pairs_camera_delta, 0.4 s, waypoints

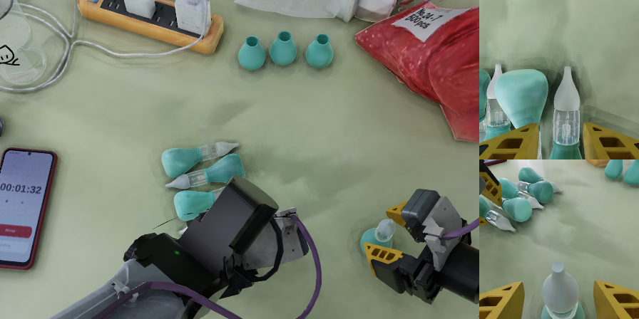R 178 90 758, -73 -34 60, 61 -72 33, 46. L -6 105 793, 21 -4 98, 28 96 -2, 28. Camera 801, 0 -39 -92

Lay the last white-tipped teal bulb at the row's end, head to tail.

R: position x=-2 y=-1 z=-4 rotation rx=+1.0 ry=-0.9 rz=-0.3 grip=-31 | L: position x=-18 y=+0 z=-38 rotation rx=+0.8 ry=-0.5 rz=-2.8 grip=-1
